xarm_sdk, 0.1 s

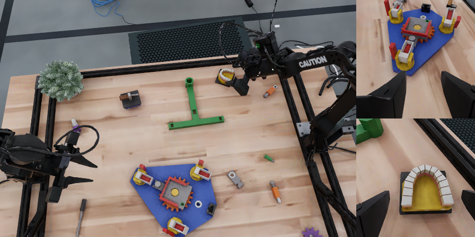R 290 -234 39, 36 61 -71, 86 -50 1, 75. L -56 238 161, -20 -78 -59, -97 24 1, 33. Camera -247 8 884, 41 -3 -91, -10 -99 -2
right.set_servo_cartesian([289.8, -233.7, 39.1, 179.5, -44.9, 60.2])
right.set_gripper_position(799)
left.set_servo_cartesian([-56.1, 237.7, 161.5, 179.5, -53.5, -103.6])
left.set_gripper_position(347)

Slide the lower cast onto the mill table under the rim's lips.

right.set_servo_cartesian([293.1, -229.7, 36.3, 179.5, -45.1, 60.4])
right.set_gripper_position(787)
left.set_servo_cartesian([-56.1, 237.7, 161.6, 179.5, -53.4, -103.6])
left.set_gripper_position(349)
